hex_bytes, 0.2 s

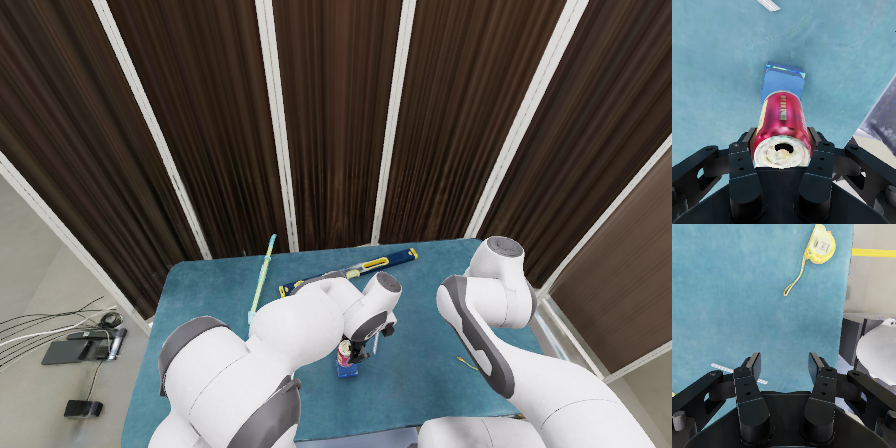R 347 846 425, 0 100 0, 13 0 -99, 50. L 42 993 404, -29 95 -13, 38 -1 -92, 49. Camera 1139, 1 73 68, 100 -1 0

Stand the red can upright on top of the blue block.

80080080080080080069681080D80F8008008006C6
